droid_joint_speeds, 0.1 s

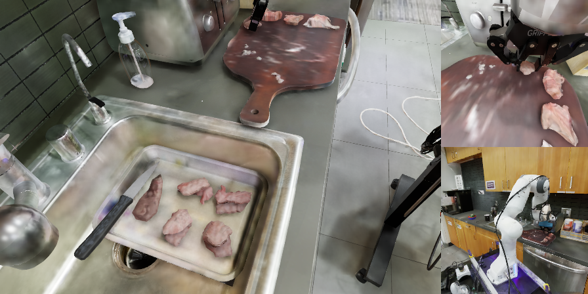R joints -8 27 18 -124 -20 165 -1, 614 137 38, 25 10 -96, 43 -90 2, 43. Camera 252 797 422, 39 -49 -78, -83 -56 -7

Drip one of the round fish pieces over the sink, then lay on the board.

[-0.01, 0.01, 0.01, 0.01, -0.03, -0.01, 0.03, 0.98]
